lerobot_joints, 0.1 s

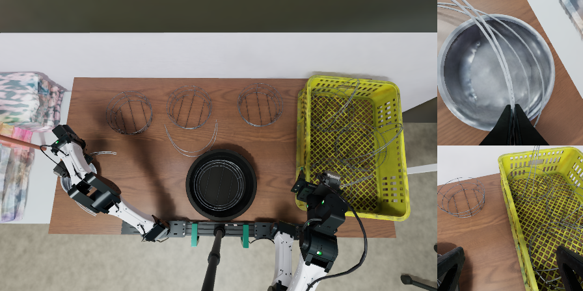R joints -17 42 66 -59 -1 -1, 214 -316 340, 79 -24 -57, -29 -96 0, 90. L joints 43 132 112 -66 -34 -107, 269 641 101, -34 45 -82, 51 83 24, 3. Camera 149 -1 1102, 22 1 -98, 2 -100 -1
{"right_j1.pos": -17.5, "right_j2.pos": 42.4, "right_j3.pos": 66.3, "right_j4.pos": -58.8, "right_j5.pos": -1.4, "right_j6.pos": -0.5, "right_grip.pos": 99, "left_j1.pos": 43.1, "left_j2.pos": 132.0, "left_j3.pos": 111.8, "left_j4.pos": -65.6, "left_j5.pos": -33.8, "left_j6.pos": -107.0, "left_grip.pos": 3}

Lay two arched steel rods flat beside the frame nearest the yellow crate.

{"right_j1.pos": -17.5, "right_j2.pos": 42.4, "right_j3.pos": 66.3, "right_j4.pos": -58.8, "right_j5.pos": -1.4, "right_j6.pos": -0.5, "right_grip.pos": 100, "left_j1.pos": 43.1, "left_j2.pos": 132.0, "left_j3.pos": 112.5, "left_j4.pos": -66.4, "left_j5.pos": -34.0, "left_j6.pos": -107.5, "left_grip.pos": 0}
